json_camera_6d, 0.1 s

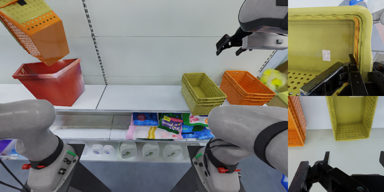R 394 -199 569, 1 32 95, -100 -2 2, 88. L -451 -343 438, 64 69 35, 55 -9 -83, 8. Camera 638, -1 -73 -69
{"right": {"position": [0.394, -0.199, 0.569], "rotation": [-0.027, 0.948, -0.319, -1.000, -0.022, 0.020], "gripper": 0.088}, "left": {"position": [-0.451, -0.343, 0.438], "rotation": [0.536, -0.720, 0.441, 0.554, -0.094, -0.827], "gripper": 0.008}}

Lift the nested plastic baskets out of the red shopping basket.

{"right": {"position": [0.394, -0.199, 0.569], "rotation": [-0.027, 0.948, -0.318, -1.000, -0.022, 0.020], "gripper": 0.088}, "left": {"position": [-0.363, -0.284, 0.426], "rotation": [0.684, -0.664, 0.303, 0.512, 0.141, -0.848], "gripper": 0.000}}
